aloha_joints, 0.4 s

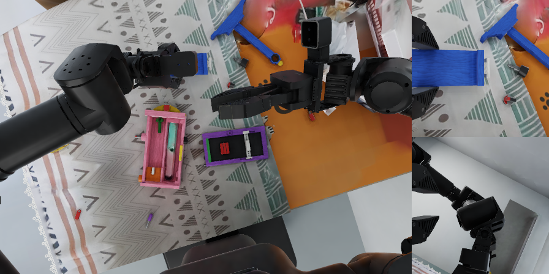R joints -70 -88 96 -123 -121 19 57, 311 -102 310, 3 98 21, 47 17 -87, 36. L joints -91 26 -102 -101 33 48 -34, 475 -44 73, 22 -33 -92, -92 25 -31, 56. Camera 271 -55 808, -1 -1 -100, -31 -95 1
[-1.585, 0.461, -1.785, -1.770, 0.582, 0.829, -0.591, 0.52, -1.224, -1.541, 1.673, -2.153, -2.107, 0.337, 0.989, 0.33]

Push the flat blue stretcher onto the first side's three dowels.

[-1.565, 0.664, -1.768, -2.109, 0.436, 0.900, -0.358, 0.14, -1.224, -1.541, 1.673, -2.153, -2.107, 0.337, 0.989, 0.34]
